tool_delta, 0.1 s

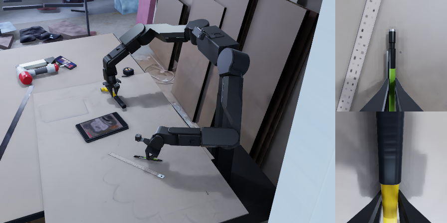R -340 1193 1928, 9 99 -14, -86 1 -50, 23. L -94 1196 1341, -37 93 9, 26 1 97, 9. Camera 1220, 0 56 83, 100 0 0

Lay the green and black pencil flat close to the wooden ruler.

R496503500500498499477 L498496503500499499491
